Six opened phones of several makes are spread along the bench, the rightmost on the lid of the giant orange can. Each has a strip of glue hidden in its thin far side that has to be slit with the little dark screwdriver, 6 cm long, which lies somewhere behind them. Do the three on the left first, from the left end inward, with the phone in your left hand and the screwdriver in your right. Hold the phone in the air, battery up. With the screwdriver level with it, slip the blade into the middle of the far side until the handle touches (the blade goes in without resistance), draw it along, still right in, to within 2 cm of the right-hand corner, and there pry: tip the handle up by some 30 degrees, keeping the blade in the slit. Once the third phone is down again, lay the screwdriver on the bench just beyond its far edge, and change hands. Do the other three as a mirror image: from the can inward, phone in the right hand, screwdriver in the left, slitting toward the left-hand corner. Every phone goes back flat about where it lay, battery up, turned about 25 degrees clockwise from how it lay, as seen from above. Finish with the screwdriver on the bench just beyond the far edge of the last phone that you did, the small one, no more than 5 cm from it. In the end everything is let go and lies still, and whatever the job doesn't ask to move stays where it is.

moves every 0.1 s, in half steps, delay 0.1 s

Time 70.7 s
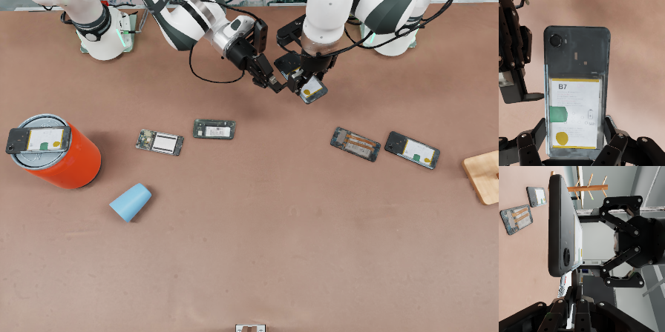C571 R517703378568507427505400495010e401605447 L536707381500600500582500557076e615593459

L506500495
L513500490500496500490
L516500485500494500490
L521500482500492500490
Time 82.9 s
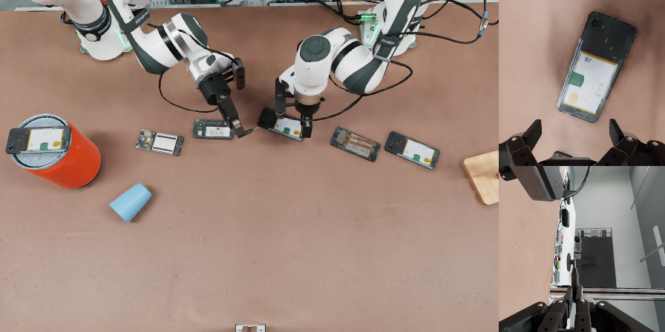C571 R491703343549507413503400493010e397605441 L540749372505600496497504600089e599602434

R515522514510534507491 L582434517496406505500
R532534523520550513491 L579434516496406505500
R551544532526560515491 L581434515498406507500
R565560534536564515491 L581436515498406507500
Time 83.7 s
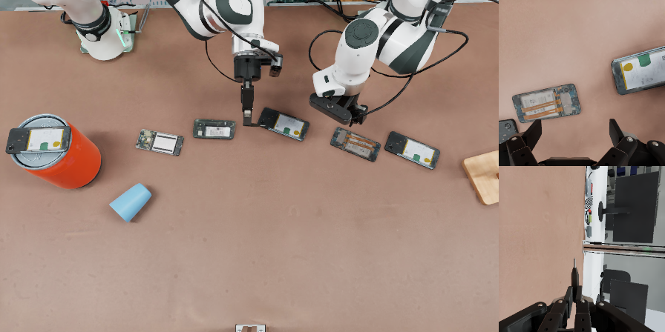C571 R496711355492542410502410457010e408612442 L566734370507600494414509551089e614594449

R571602519572546496491 L584454515497406510500
R564606515576538488491 L582456514497406510500
R560608513580534483491 L582456514498406511500
R554610512581528475491 L580456513498406511500
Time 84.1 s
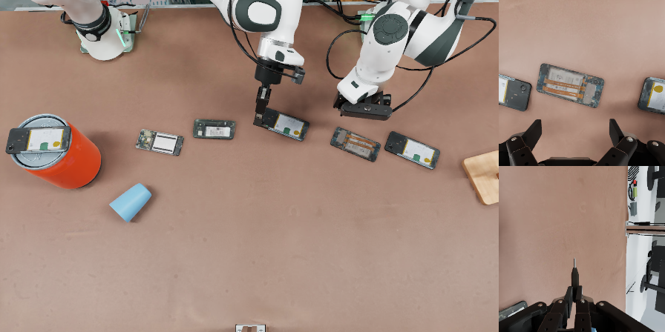C571 R501721359477569431489428431010e414619436 L577731370507600495401508512089e619593455

R555610514581524468491 L580456513497406512500
R557610517576518458491 L571458512497412512500
R559610519573514451491 L564460515498420511500
R553610518563512451491 L546466515500438510500
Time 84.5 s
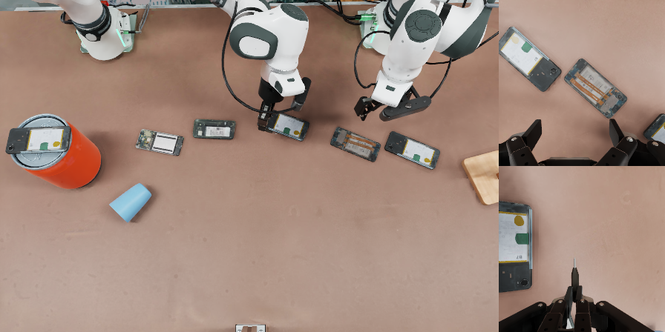C571 R505734362483593467472463411010e413625424 L590727369506600495405504468089e623592462

R547610517553510454491 L531472515500452510500
R536608518539508466491 L511478514500470507500
R531606522528506474491 L501482514500480507500
R528592521518504484491 L494484515502488506500
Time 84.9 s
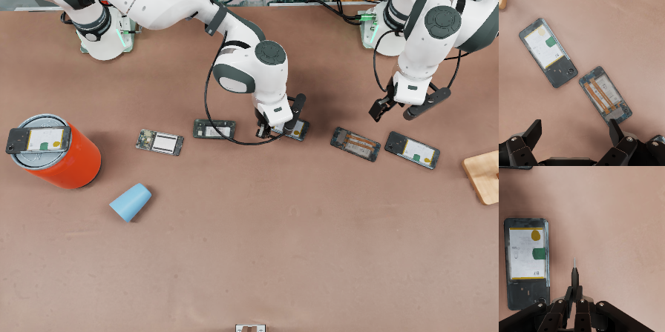C571 R508747363502600490463492407010e408630413 L596725369505600495414502449089e625592465

R527580520512502489491 L494484515502490506500
R524562515510502493491 L492484513502492506500
R520548510508502494491 L492484513502492506500
R518536504505502494491 L494484512501494504500
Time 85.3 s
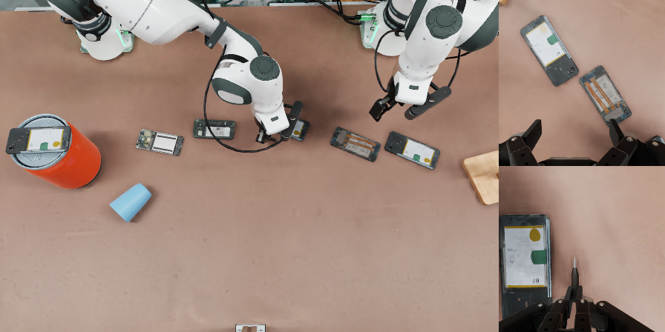C571 R509756365505600495463497407010e408635410 L596724369504600496416501446089e625592466

R520528503505502494491 L496488508
R518526501504502495491 L498492507
R518526501504502495491
R518526501504502495491
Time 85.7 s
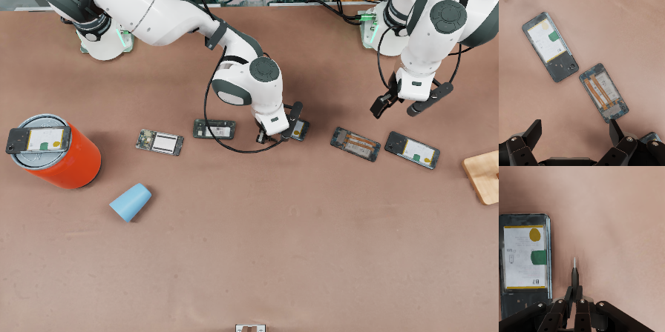C571 R510757365505600495463497407010e409636410 L595722371503600496417500445089e626593469

R518526501504502495491 L500504497
R516524501505502496514 L500504497
R512518499503502498505 L499504496
R509510496502500499511 L499504496
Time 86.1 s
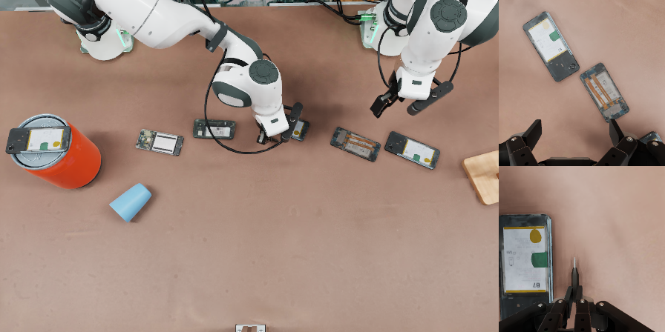C571 R511759366507600496462499407013e409637409 L596722371503600496417500444089e626593469

R508502494 L498504497
R505496496500500500510 L499504496
R502496499500500500506 L499504496
R498496501498500501505 L499504496
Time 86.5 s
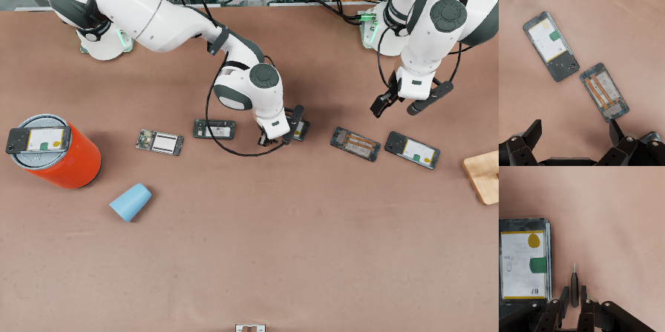C571 R512760365508600497462500408023e410639409 L596722371503600496417500444089e626593469

R496500501 L499504496
R494500502 L499504496
R494498499 L499504496
R494498499 L499504496
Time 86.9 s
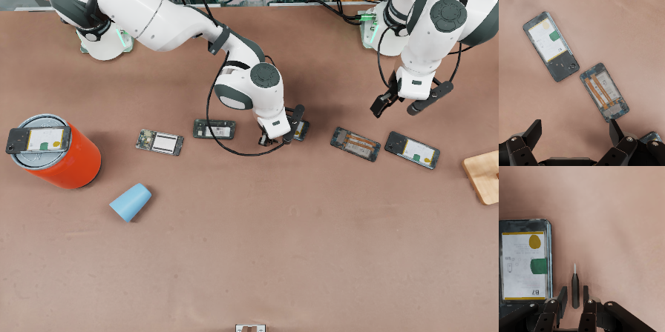C571 R512760365508600497462500407025e410639409 L596722371503600496417500444089e626593469

R494496499 L499504496
R496496501 L499502496
R496496501 L498500494
R496496501 L498500494
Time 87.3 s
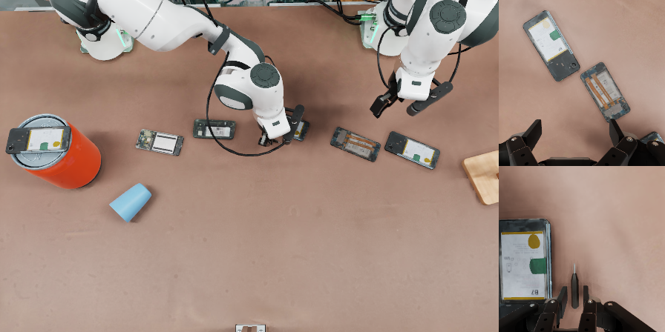C571 R512760365508600497462500407025e410639409 L596723371503600497417500444089e626593469

R496496501 L498498494
R496496501 L499498496
R496496501
R496496501
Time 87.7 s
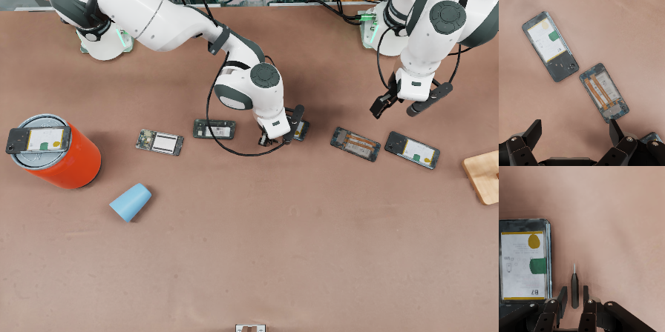C571 R512760365508600497462500407025e410639409 L595723371503600496417500444089e625593468

R496496501
R496498501
R494500502
R495500504
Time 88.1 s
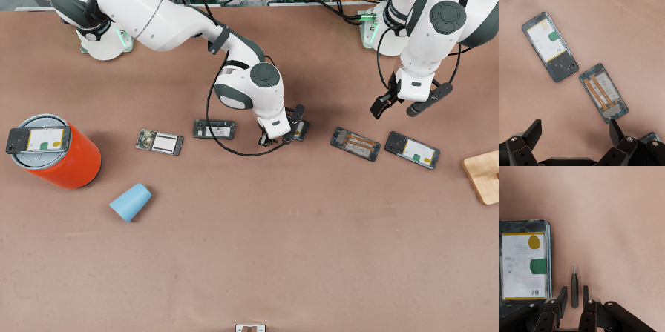C571 R512760365508600497462500407025e410639409 L595723370503600496417500444089e625593468

R495502504
R495500504
R496500501
hold
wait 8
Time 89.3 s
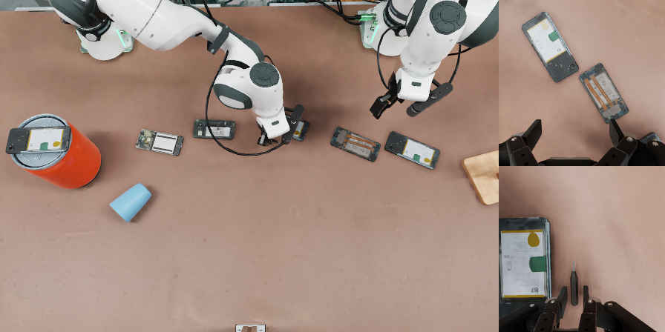C571 R512760365508600496462500408025e410638409 L595723370503600496417500444089e625593468

R501492502
R501484502
R491464502
R484448502501498502500
R454430499501494504509
R428418496498492507509
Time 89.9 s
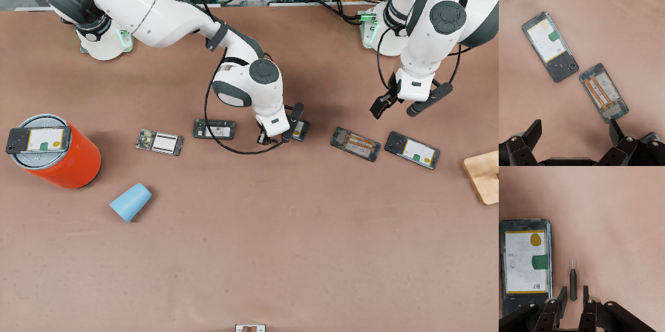C571 R511755364507600496462499408025e408635410 L595723370503600496417500444089e625593468

R388414491496486508518 L488500501
R359416488494482512511 L476500501500496500500
R336418487495480514519 L440500497499490498480
R327420489496478515511 L406500495499484498480
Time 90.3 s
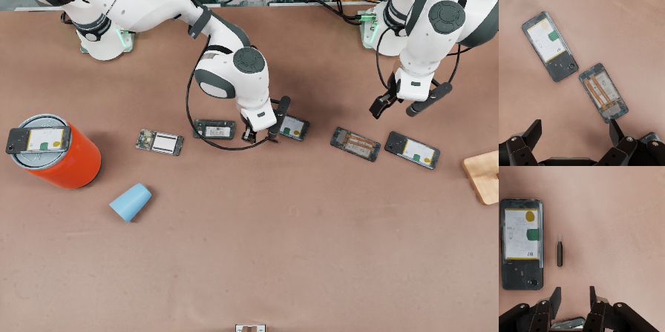C571 R496744361502600494466495406043e399623413 L594722371503600496417500444089e625593468

R327420489498480514520 L363502490499478498462
R331420491500480513511 L333504487502474499477
R338418493502482509520 L315508485503472500464
R341416493503482508511 L311510483503470500479
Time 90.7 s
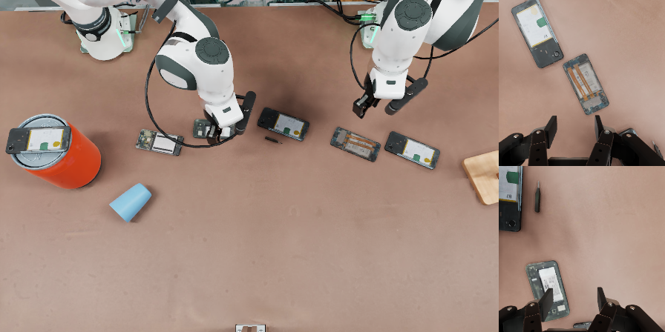C571 R469733357494599491476490404063e385610420 L577722370505600494424500435052e620593463

R344414494505484506520 L313510482504468502475
R347412491505486506511 L317510481504468499490
R351410491505486504516 L325512478503468498493
R354410488506486501507 L328516476502470496500
